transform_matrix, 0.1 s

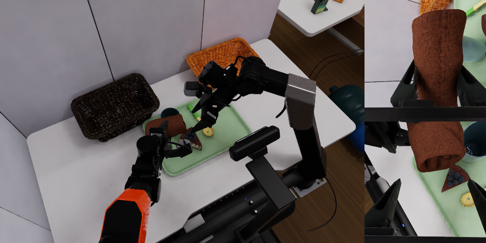R 277 6 206, 16 63 -76, 81 -53 -27, 91. L 315 94 180, 68 -69 -25, -38 -3 -93, 42. Camera -119 271 970, 46 -25 -85, -48 -88 0
right matrix: 0.569 0.807 0.159 0.277 0.567 -0.525 0.635 0.006 0.595 -0.271 -0.756 0.206; gripper: 0.091
left matrix: -0.631 -0.377 0.678 0.315 -0.723 -0.033 -0.690 0.094 0.283 -0.926 -0.251 0.180; gripper: 0.042

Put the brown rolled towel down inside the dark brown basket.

right matrix: 0.609 0.762 0.223 0.290 0.524 -0.596 0.608 -0.014 0.596 -0.254 -0.762 0.211; gripper: 0.050
left matrix: -0.593 -0.440 0.675 0.343 -0.741 -0.031 -0.671 0.107 0.316 -0.898 -0.308 0.188; gripper: 0.000
